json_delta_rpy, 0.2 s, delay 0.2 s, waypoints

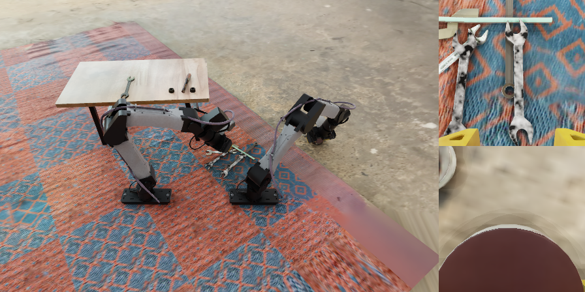R 355 -566 15, 37 9 -92, 23 -97 0, 64. L 140 -95 180, 46 -43 -78, -67 -75 1, 37. Camera -741 -84 990, 73 0 -68, 0 -100 0

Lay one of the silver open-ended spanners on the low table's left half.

{"right": {"position": {"x": 1.0, "y": 0.9, "z": -0.1}, "rotation": {"roll": 0.1, "pitch": -0.1, "yaw": -0.2}, "grip": 0.64}, "left": {"position": {"x": 50.2, "y": -39.8, "z": -90.0}, "rotation": {"roll": 2.0, "pitch": 0.7, "yaw": -1.7}}}
